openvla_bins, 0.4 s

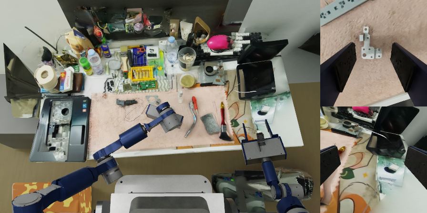R 411 81 1172, -1 -74 67, 96 -20 -21, 86. L 28 74 1284, 5 23 97, 93 34 -13, 47. Camera 1264, 0 -35 -94

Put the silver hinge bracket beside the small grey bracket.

128 128 128 128 128 128 255 128 130 132 128 128 128 138
